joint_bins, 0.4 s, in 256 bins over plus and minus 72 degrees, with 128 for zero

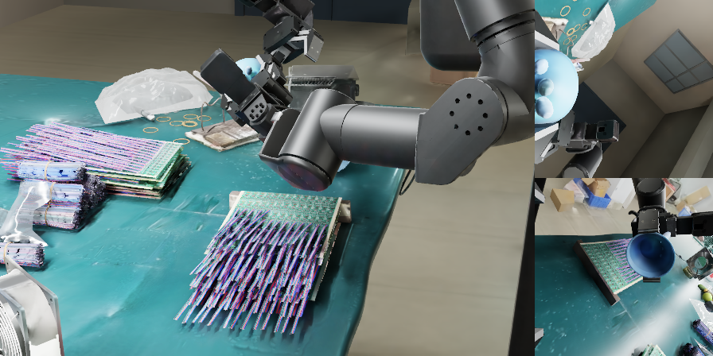R joints -22 -58 42 -114 -50 48 53, 284 -115 173, -25 80 -54, 80 -14 -59, 107. L joints 25 21 -16 -115 50 12 -34, 312 16 205, 55 -83 10, -62 -33 71, 72. Camera -139 1218 561, 30 -87 -38, -94 -33 0

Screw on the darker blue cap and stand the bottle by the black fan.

125 119 142 103 172 121 129 254 137 125 137 123 174 149 147 74
